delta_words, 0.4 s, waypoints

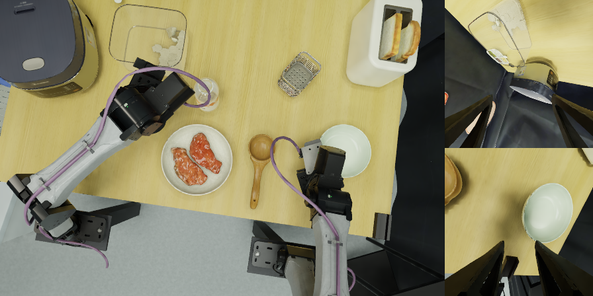R 263 951 29, 22 93 29, 92 -30 26, 47. L -208 795 234, -39 69 62, -51 39 -76, 89. Camera 1052, 0 100 10, 100 0 0

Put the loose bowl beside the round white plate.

R right 8 down 11 away 8 tipnear 2 ccw 6 close 1 L left 51 up 13 away 15 tipaway 4 ccw 10 tipright 9 open 1
